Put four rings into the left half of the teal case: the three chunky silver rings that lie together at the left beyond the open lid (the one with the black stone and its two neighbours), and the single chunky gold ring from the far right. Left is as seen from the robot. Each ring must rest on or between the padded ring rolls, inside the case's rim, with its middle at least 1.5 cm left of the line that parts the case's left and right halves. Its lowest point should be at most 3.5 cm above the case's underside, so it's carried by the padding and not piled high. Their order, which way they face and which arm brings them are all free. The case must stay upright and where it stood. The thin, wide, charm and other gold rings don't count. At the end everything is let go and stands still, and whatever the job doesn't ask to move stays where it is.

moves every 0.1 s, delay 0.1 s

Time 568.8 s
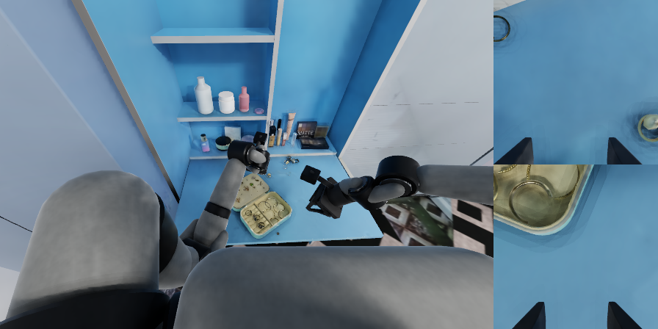C546 R551625322462589525554500584029e619533262 L512631374517579558595503470033e473606277

L502503521501490496500
L501509518501491497500
L496509516501491499500
L496506510501493500500e522498500
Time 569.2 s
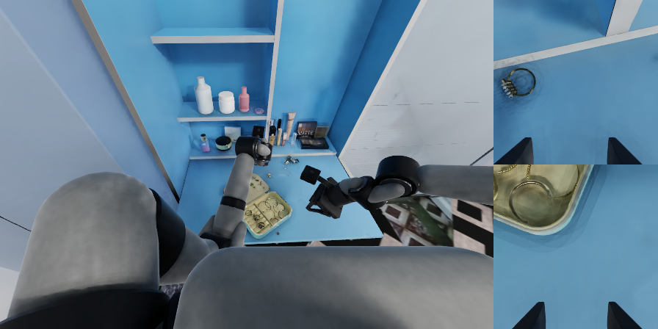C546 R551625322462589525554500584029e619533262 L513632384512577563598500482033e484604280

L496506508500496500500e519498499
L501508506
L499509506
L497507506
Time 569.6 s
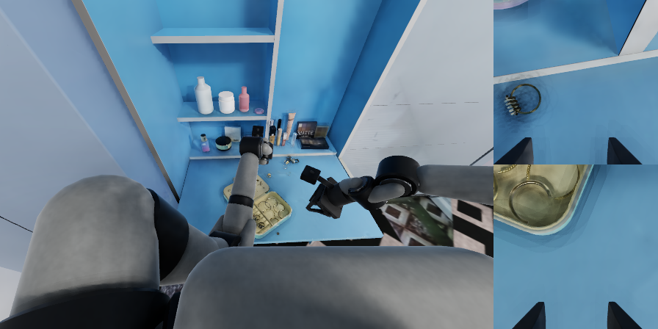C546 R551625322462589525554500584029e619533262 L513634387509577563599500486033e489603280

L497504506e511498501
L498504506e513498499
L501507504
L500508501
